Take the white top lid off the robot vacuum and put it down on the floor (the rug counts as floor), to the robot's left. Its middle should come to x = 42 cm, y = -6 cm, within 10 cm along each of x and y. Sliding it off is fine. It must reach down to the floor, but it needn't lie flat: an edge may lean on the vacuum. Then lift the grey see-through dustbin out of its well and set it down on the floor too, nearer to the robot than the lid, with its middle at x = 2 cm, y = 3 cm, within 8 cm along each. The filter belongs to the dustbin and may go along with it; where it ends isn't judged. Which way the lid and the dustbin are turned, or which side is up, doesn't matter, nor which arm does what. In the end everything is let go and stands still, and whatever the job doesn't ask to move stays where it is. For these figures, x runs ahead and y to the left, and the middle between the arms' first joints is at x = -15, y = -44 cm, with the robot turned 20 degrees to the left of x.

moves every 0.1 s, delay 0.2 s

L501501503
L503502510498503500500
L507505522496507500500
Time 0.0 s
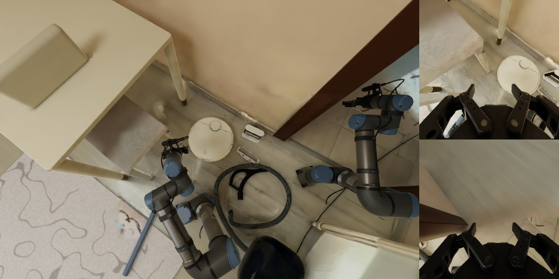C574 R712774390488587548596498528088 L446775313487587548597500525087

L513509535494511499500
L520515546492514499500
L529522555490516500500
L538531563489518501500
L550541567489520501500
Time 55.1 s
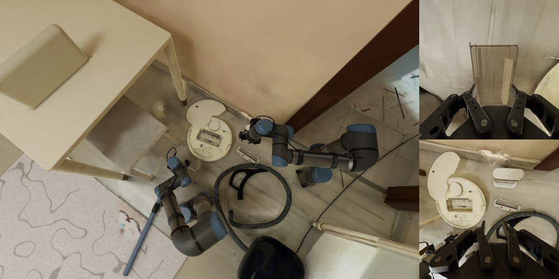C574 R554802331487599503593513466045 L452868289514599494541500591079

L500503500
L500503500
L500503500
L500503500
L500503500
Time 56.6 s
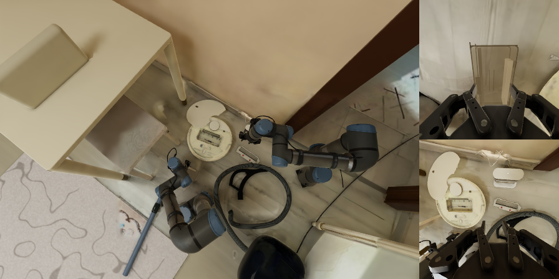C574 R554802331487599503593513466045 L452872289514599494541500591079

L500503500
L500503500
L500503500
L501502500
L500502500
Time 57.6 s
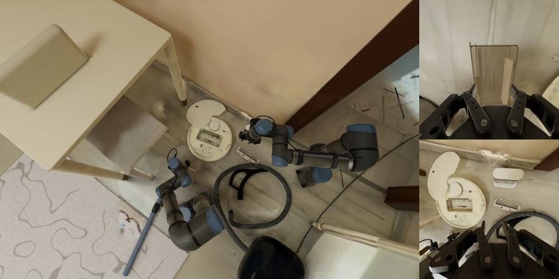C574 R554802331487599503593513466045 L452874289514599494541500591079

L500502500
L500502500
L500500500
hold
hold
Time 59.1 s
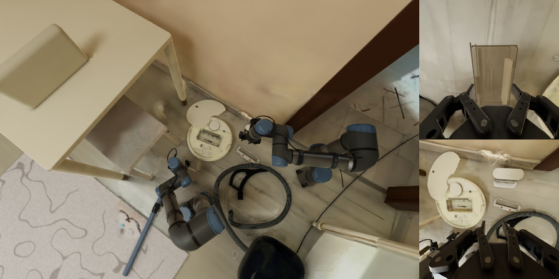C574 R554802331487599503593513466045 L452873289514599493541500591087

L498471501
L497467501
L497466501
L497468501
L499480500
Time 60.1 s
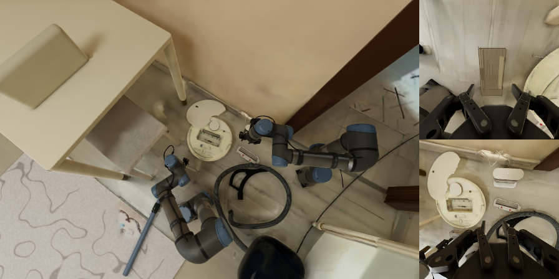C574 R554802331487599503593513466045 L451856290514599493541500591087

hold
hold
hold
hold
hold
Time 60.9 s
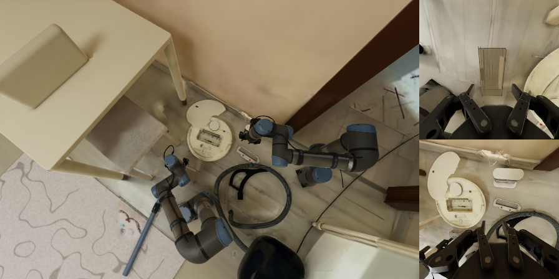C574 R554802331487599503593513466045 L451856290514599493541500591087

done
